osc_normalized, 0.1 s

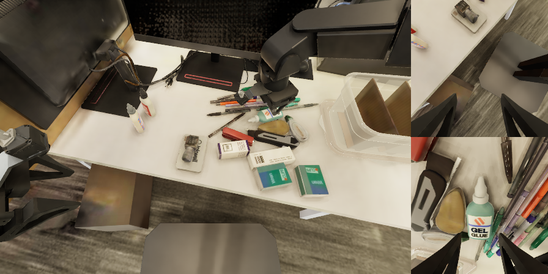R 561 -162 53, 2 -20 -98, 94 34 -5, 48. L 292 243 171, 24 -43 -87, -87 -50 0, 56. Base. Camera 219 26 461, 50 0 -87, 0 -100 0

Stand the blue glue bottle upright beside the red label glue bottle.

[0.002, 0.007, -0.003, 0.000, 0.000, 0.000, 0.02, 0.000, 0.000, 0.000, 0.000, 0.000, 0.000, -0.14, 0.000, 0.000, 0.000]
